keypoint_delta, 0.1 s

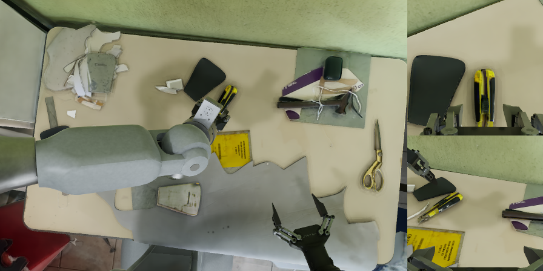R 223 717 -124, -19 57 80, 98 2 22, 102. L 40 799 127, 27 86 43, 85 0 -52, 49. Camera 914, 0 100 5, 100 0 0

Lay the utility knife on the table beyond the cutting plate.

L487490474505501494498502500
